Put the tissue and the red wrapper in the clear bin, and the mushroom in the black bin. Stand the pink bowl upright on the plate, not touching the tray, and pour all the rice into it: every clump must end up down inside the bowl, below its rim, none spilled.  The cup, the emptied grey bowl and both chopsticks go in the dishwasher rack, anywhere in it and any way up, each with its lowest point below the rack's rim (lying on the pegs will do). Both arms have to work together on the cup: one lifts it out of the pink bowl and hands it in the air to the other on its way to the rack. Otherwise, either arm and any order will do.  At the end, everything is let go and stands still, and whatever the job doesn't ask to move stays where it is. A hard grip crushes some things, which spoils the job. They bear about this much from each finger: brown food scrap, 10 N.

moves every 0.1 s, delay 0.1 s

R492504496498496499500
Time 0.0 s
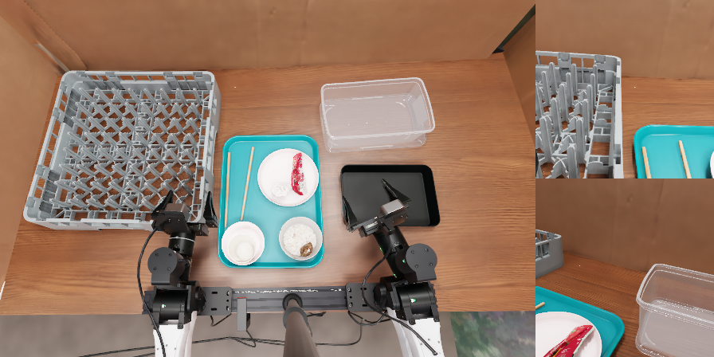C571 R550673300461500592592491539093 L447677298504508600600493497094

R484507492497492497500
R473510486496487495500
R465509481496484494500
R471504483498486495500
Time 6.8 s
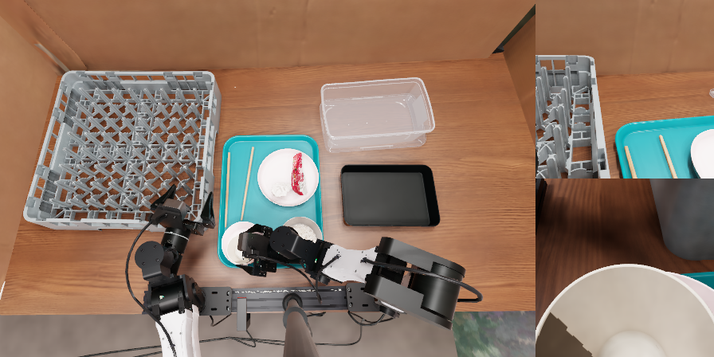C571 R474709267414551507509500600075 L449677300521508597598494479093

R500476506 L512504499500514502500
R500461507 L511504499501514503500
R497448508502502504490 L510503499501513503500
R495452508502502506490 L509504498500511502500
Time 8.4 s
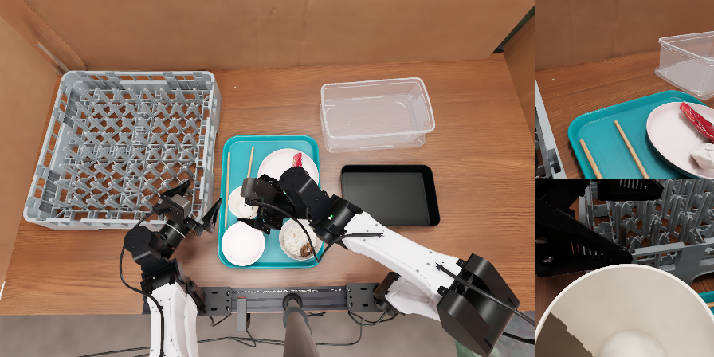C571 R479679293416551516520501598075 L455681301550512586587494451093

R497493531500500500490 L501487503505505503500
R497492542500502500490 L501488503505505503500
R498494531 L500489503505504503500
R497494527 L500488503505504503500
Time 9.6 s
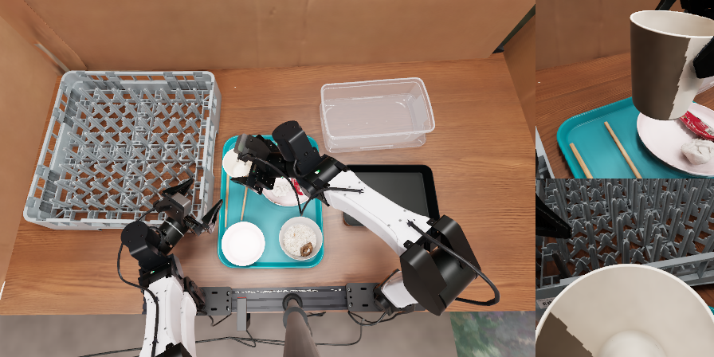C571 R475675316416551520524501597075 L456681301555512582583494445093

R501500513 L499489502505503503500
R501500512 L499489502504503503500
R501499512 L499489503505502503500
R502499509 L499488503505502503500
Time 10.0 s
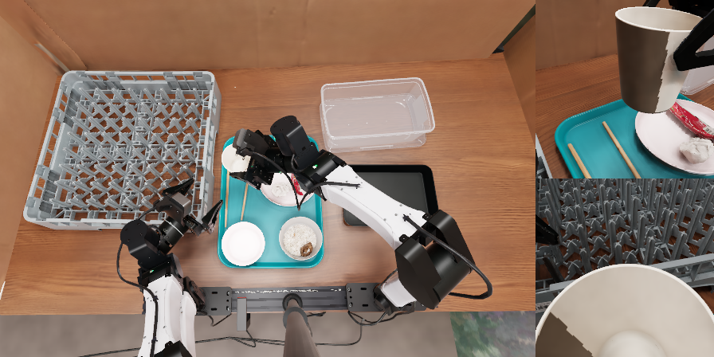C571 R474675319417551521525501597075 L456681301557512582582495444093

R502499506 L498489503504501502500
R503500504 L499490502504501502500
R502500503 L499490502504501502500
R502500503 L499490502504501502500
R502500503 L499490502503501502500
R502500504 L499490502503501502500
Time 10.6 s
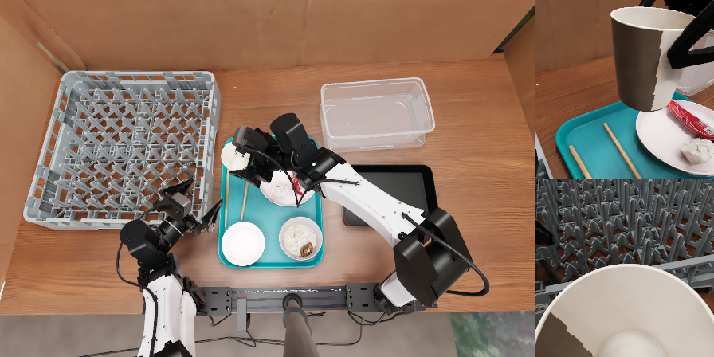C571 R474675320417551521525501597075 L456681301557512582582496443093

R502500504 L498490503504501502500
R502500503 L498489503505501502500
R502500502 L498488503505501503500
R502500502 L499491502503501502500
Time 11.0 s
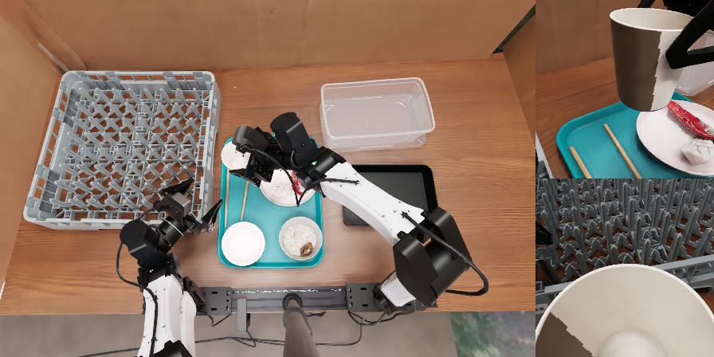C571 R474675320417551521525501597075 L456681301557511582582496443093

R502500502 L499491502503501502500
R502500502 L499490502504501502500
R502500502 L499490502504501502500
L499490502504501502500
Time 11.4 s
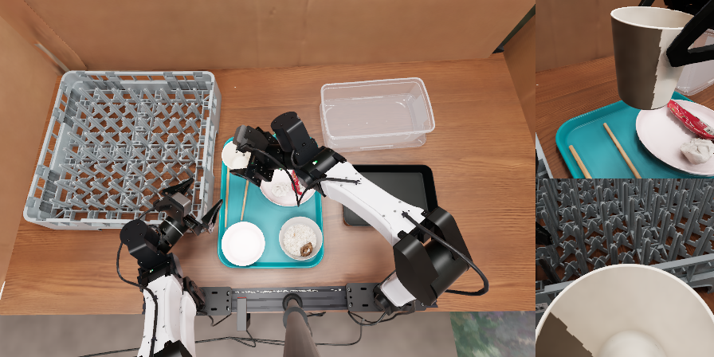C571 R474675320417551521525501597075 L456681301557512582582495443093

L499490502504501502500
L499490502504501502500
L499490502504501502500
L499490502504501502500
L499491502503501502500
L499493502502501501500
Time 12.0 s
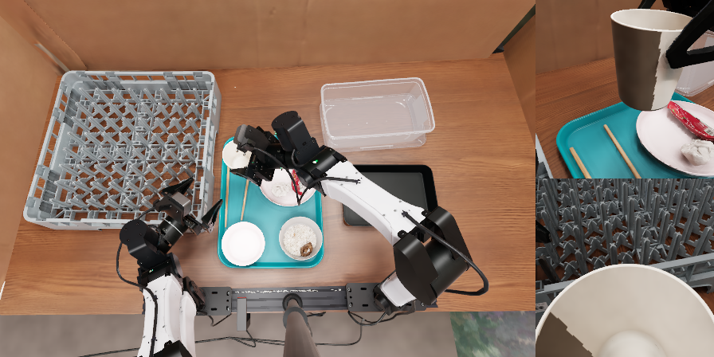C571 R474675321416551520525501597075 L456680302557511581582497443093

L499496501
L499498500
L499498500
L499498501
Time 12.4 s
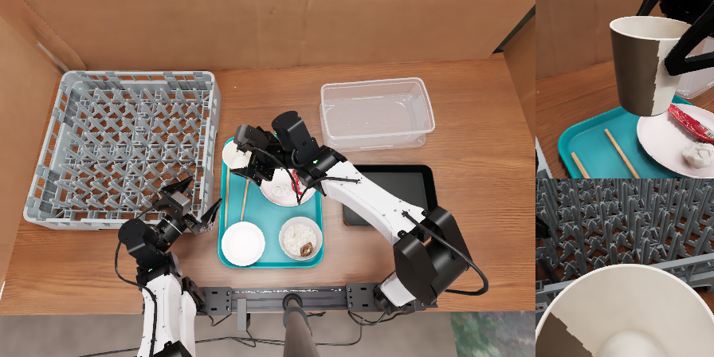C571 R474675321416551520525501597075 L456679302557510581582498442093

L507501509501506501500
L516503516501511501500
L525508523498514500500
L531510525498514499500
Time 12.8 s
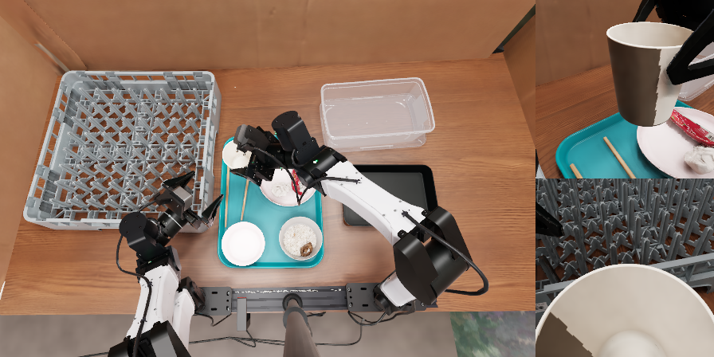C571 R474675321416551520525501597075 L458679306563509577578499437093

L527507524499510500500
L526508526497504500500
L527507528
L518506522497498499500
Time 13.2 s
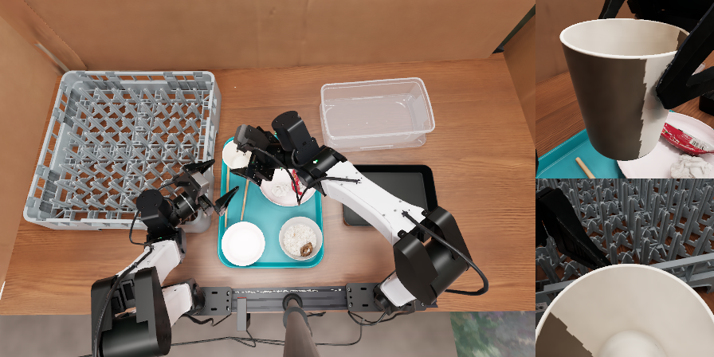C571 R474675321416551520525501597075 L469681313573509567567500426093

L513507521497496499500
L513506521497495499500
L514506519497496499500
L510506516497496499500
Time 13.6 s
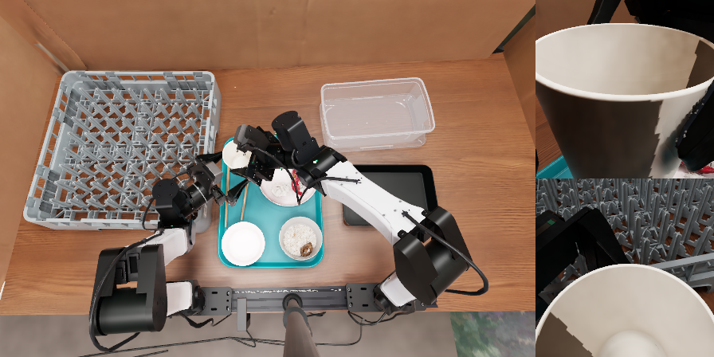C571 R474675321416551520525501597075 L475682319574509567567501426093

L504505511497496499460
L501504507497497499460
L500503505498497500460
L500503504498498500460
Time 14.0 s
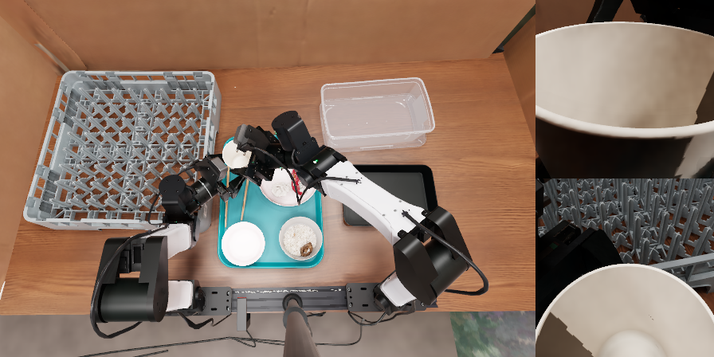C571 R474675321416551520525501597075 L477683321573510567568500426065

L500503504498498500460
L500503504498498500460
L500503504498498500490
L500503504498498500490
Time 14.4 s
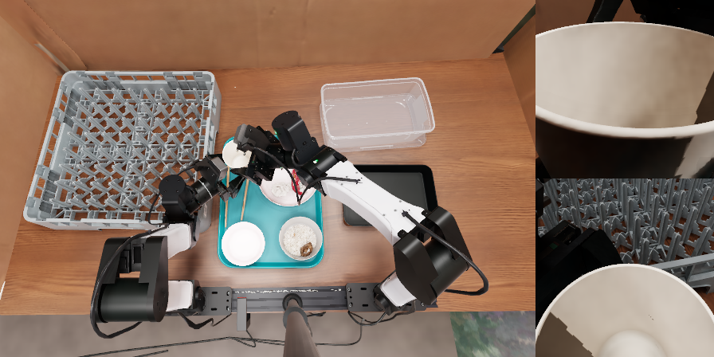C571 R474675321416551521525501597075 L477683322573510567568500426065

L500503503498498500490
L499502503498498499490
R499501499500501500520 L498502502498497499490
R500501500500501500520 L498502502498498499490
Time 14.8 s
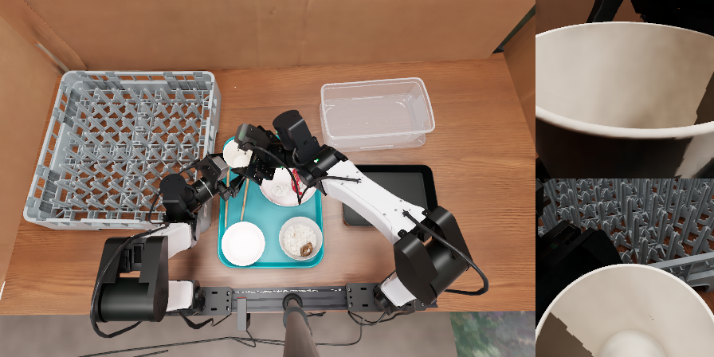C571 R475675321416551521525501597075 L478683322573510567568500426065

R500501500500501500517 L498502502
hold
hold
hold
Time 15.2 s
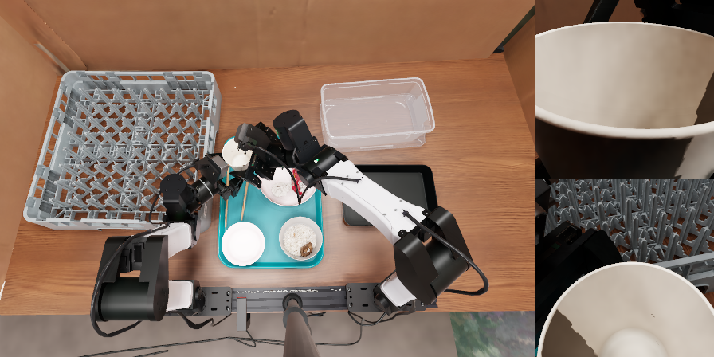C571 R475675321416551521525501597093 L477683323572511569569499428065

hold
hold
R512495496 L491496501496498502490
R524489492499501499500 L481492503492495504490
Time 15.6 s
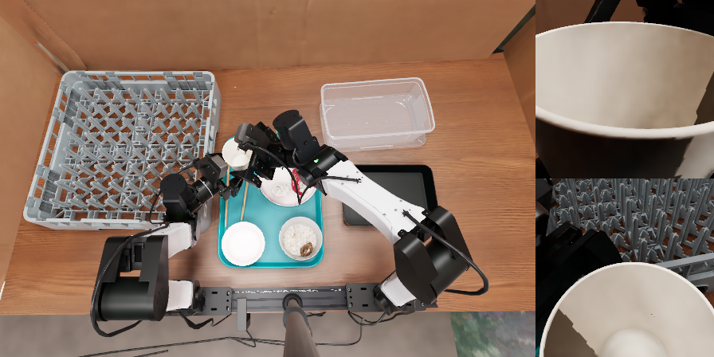C571 R475675321416551521525501597093 L477684323572513569569496428065

R535490483496504495500 L470479504492493507490
R540487477495506493500 L462467508496492510490
R531488480498505494500 L470470507501495509490
R525498483497507492460 L468474506500495510490
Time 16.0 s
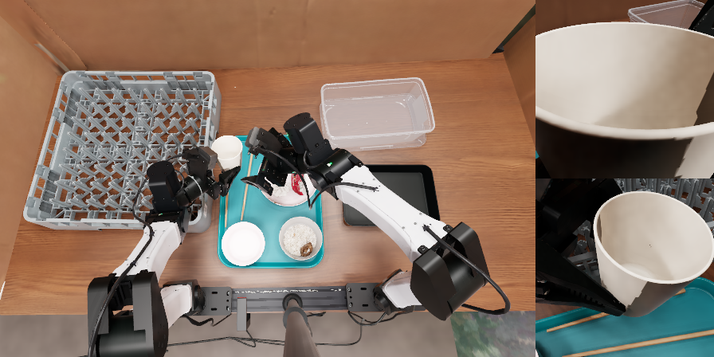C571 R483673316421558520528507596093 L468683323565531569575484436065

R524511482494510488460 L464482503494494511490
R519513486494509490480 L470483503498496510490
R517511485494510490500 L468480505500496511490
R518512481493510489500 L464486501495495511490
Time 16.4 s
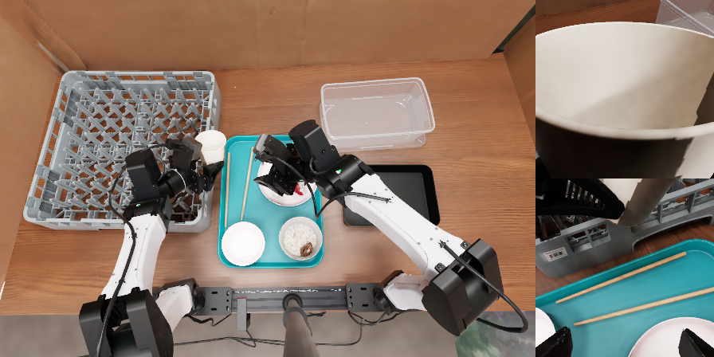C571 R490675311429567521537509593053 L458680324558545568581481444065

R515509483494508491500 L469488501497496510490
R515509483495509490500 L466491503497496511490
R518512481493511489500 L463499499492496510490
R515509484495509491500 L468501500493496509490
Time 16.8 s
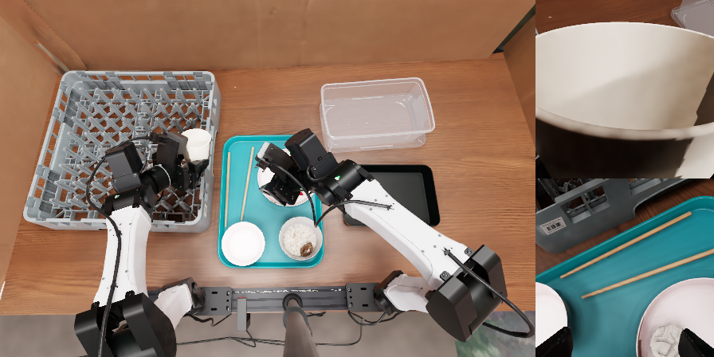C571 R493680306439577520545512589053 L448678323549557566586480453065

R517509484494510490500 L465499501494496510490
R519512481493511488500 L462500498490496510490
R515509484495509491500 L466500499493496509490
R515507485495510491500 L464501500493496510490
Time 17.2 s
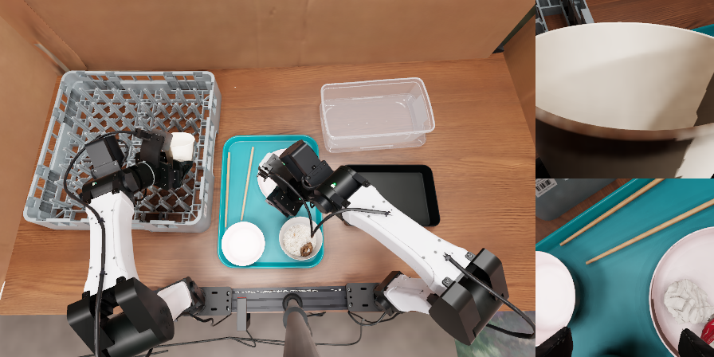C571 R497685300450585517553514583053 L437679322540570559590480462065

R518510482493511489500 L461503496489495510490
R515508484495509491500 L466502498491496509490
R514508486495510491500 L463503498490496510490
R517511482494511489500 L460503496488495510490
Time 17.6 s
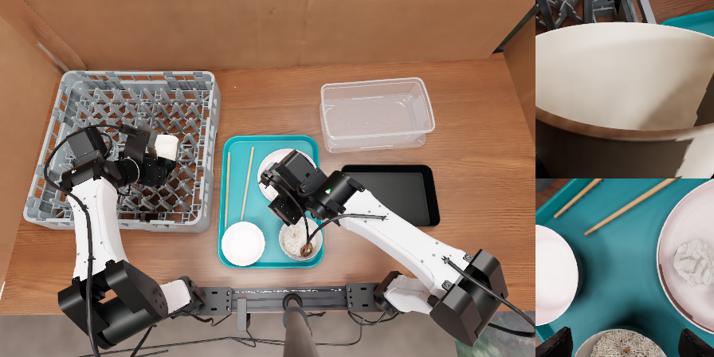C571 R501688294461591514561515578053 L427680321531580551594483470065

R515509485495509490500 L465502498491496508490
R515510485494510490500 L463504496489495509490
R518514483493511488500 L460504494486494509490
R514512486494509489500 L465503496489495508490
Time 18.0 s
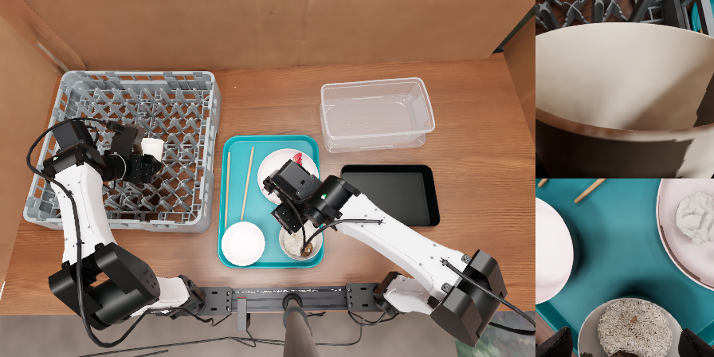C571 R505691289470595510568514572053 L417681320523587542596485478065

R514515485493510488500 L462505495489495509490
R516517483492510487500 L460505493486494509490
R513513486494509490500 L465503495489495508490
R514513486494509489500 L462507494488494508490
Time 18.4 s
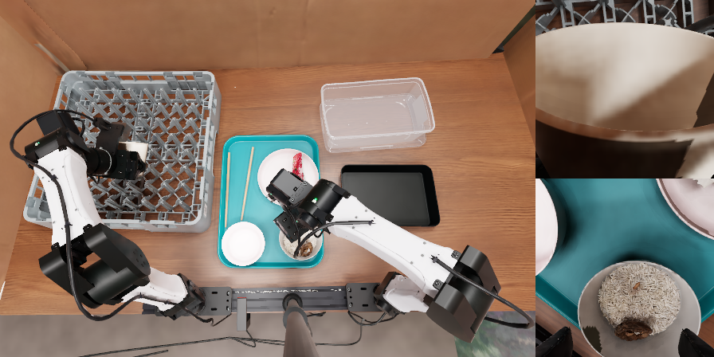C571 R509695283483599503576511564053 L406682319514594530599490487065

R517515482492510487500 L460509491485493508490
R515515484493508488500 L465509493487494507490
R512513487495508490500 L471518493490494506490
R512511488495507491500 L478520493492495505490
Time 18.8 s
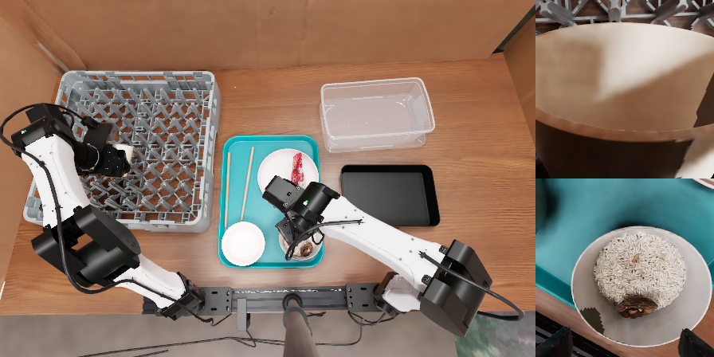C571 R512698279493600496582508557053 L395685319505598517600496493065

R513511488495506491500 L482522493493496503490
R513510489496505492500 L484521495494496503490
R512509490496503493500 L487519495495497502490
R512509490496503493500 L491516494497497501490
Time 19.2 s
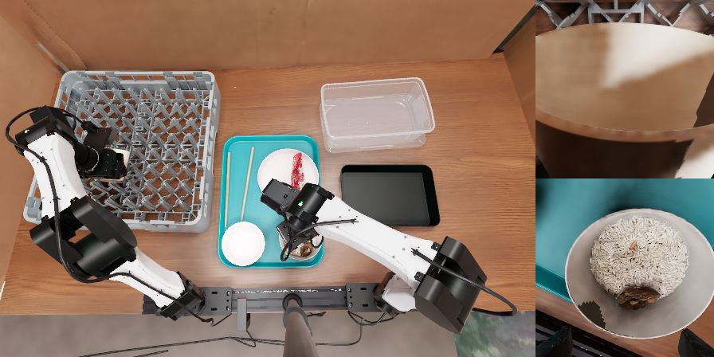C571 R514700276499600493586505551053 L389691318500600509600501497065

R511509490496502493500 L494516494497498500490
R510509490497502494500 L497517493497498499490
R510508491497502494500 L499518492497499498490
R511508491497502494500 L500519492497499498490
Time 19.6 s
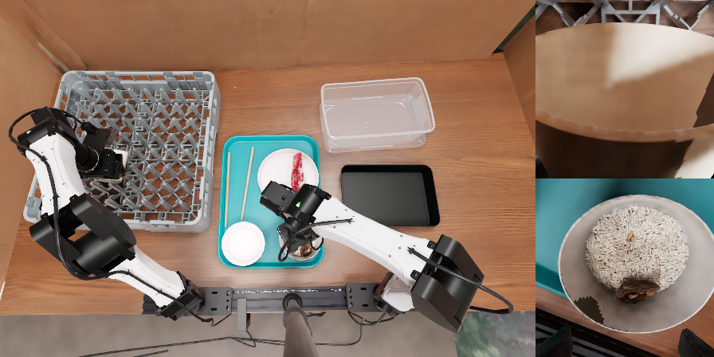C571 R515701275501600491587503549053 L387693318497600509600503498065

R511508491496501494500 L500519492497499498490
R510507492497501495500 L500516492497499498490
R509506493497500495500 L501513492497499498490
R508505493498500496500 L500511492497499498490
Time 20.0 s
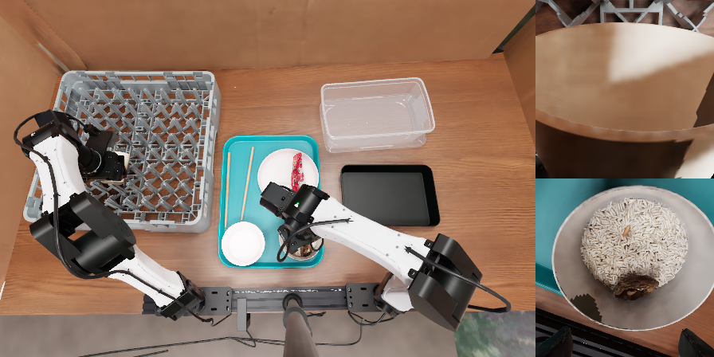C571 R516702274503599489588502548053 L387696318497600509600503498065

R508505493498500496500 L500510492498499498490
R507505494498500496500 L500510493498499498490
R508505494498500497500 L501509493498499498490
R508505494498499497500 L501509492498499498490
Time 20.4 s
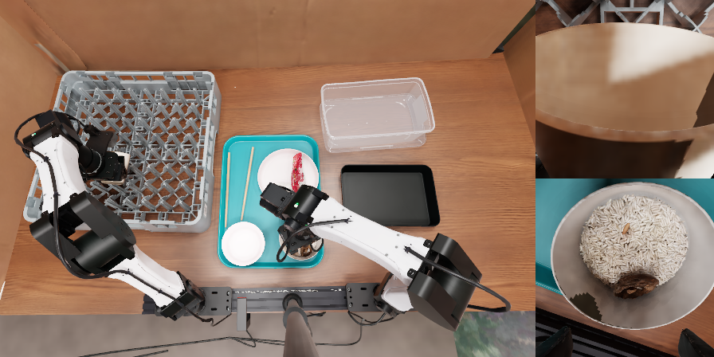C571 R516702274504599489588502547053 L387696318497600509600503498065

R508505494498499497500 L501509492498499498490
R507504495498499497500 L501509492498499498490
R507504495498499497500 L501509492498499498490
R507504495498499497500 L501509492497499498490
R507504495498499497500 L500509493497499498490
R507504495498499497500 L500508493498499498490
R506504495498499497500 L500508493498499498490
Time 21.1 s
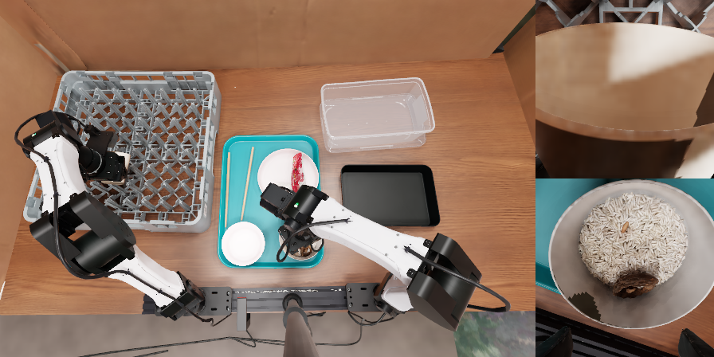C571 R516702274505599489588501547053 L387696318497600509600503498065

R504503497 L500508493497499498490
R502502498 L500508493497499498490
R502501498 L500508493498499498490
R502501498 L500508493498499498490
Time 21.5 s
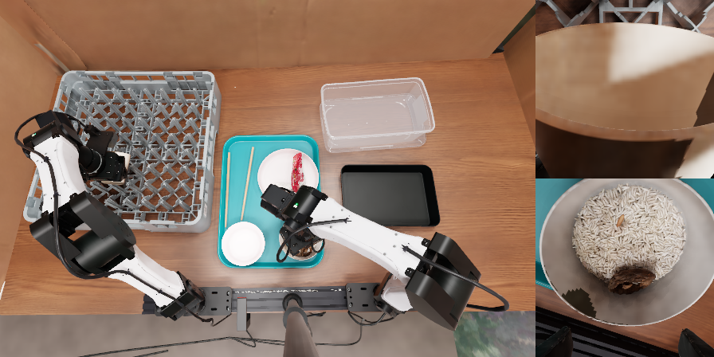C571 R517703273507599487588500547053 L387696318497600509600503498065

R502501499 L500508493497499498490
R501501499 L500508493497499498490
L500508493498499498490
R501501499 L500508493498499498490
R501500499 L500508493497499498490
L500508493497499498490
L500508493498499498490
L500508493498499498490
L500508493497499498490
R502508498 L500508493497499498524
R504515497 L500508493498499498524
R505523496 L500508493498499498520
R504526497 L501508494498499498500
